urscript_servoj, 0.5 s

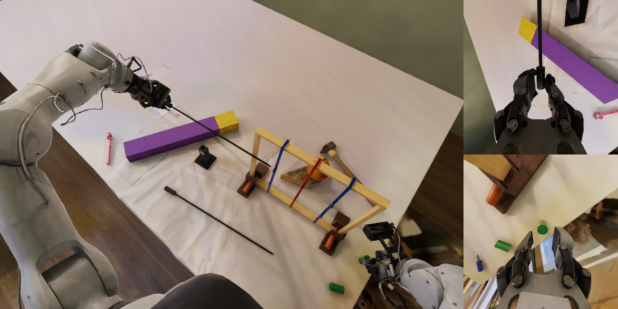R joints 36 -56 -55 -78 20 -22 40, 534 -229 53, 21 28 -94, 78 -63 -1, 39. L joints -69 -34 101 -60 68 -36 54, 466 580 215, 50 -30 -81, -86 -8 -50, 15. Camera 177 17 868, 38 33 -86, 66 -75 0
servoj([0.6264, -0.9715, -0.9521, -1.3623, 0.3555, -0.3866, 0.7050]) # right
rq_move(173) # right
servoj([-1.2064, -0.5905, 1.7670, -1.0453, 1.1921, -0.6222, 0.9389]) # left
rq_move(222) # left

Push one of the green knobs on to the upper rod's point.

servoj([0.5384, -1.0092, -0.9518, -1.3110, 0.3343, -0.3751, 0.6475]) # right
rq_move(175) # right
rq_move(255) # left
